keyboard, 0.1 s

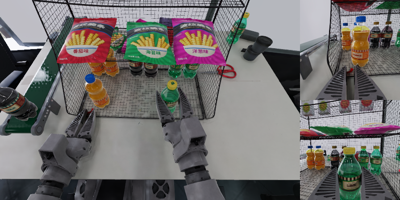R 66 392 271, -18 8 98, 98 1 18, 68. L -231 476 238, 7 24 97, 100 0 -7, 23. Camera 494, 0 85 53, 100 0 0

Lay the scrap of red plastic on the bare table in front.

R> x10 L> d1 r4 w1
